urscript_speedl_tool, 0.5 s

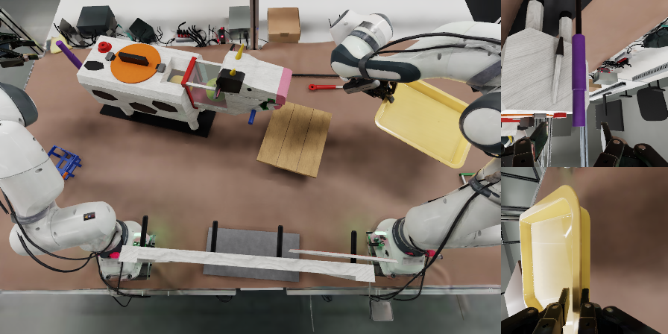R 489 780 553, 67 65 -37, -55 76 35, 14. L -787 672 705, 82 42 39, -42 -1 91, 59. Camera 1040, -2 94 35, 100 2 0

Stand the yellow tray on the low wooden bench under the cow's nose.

speedl(in_tool([0.000, 0.000, 0.000, -0.01, -0.01, 0.00]), a=5) # right
rq_move(254) # right
speedl(in_tool([0.000, 0.000, 0.000, 0.00, 0.00, 0.00]), a=5) # left
rq_move(77) # left
